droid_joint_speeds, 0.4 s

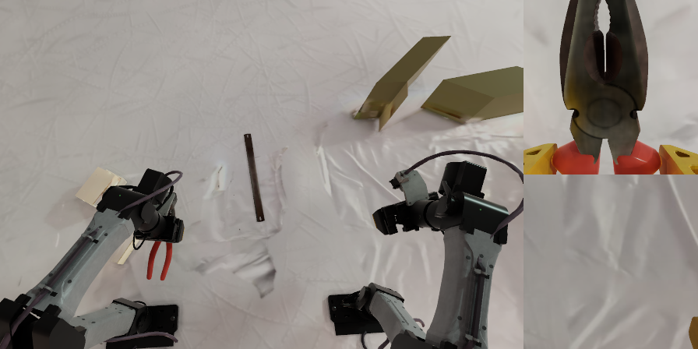R joints -25 68 70 -78 -12 -38, 215 -373 201, 31 9 -95, 25 -97 -1, 93. L joints -20 83 62 -71 1 -12, 215 231 106, -3 1 -100, -13 -99 0, 54. Camera 42 -28 886, 39 -2 -92, -6 -100 0

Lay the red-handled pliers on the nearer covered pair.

[0.00, 0.00, 0.00, 0.00, 0.00, 0.00, 0.00, 0.56, -0.06, 0.02, -0.08, -0.01, 0.84, 0.65]
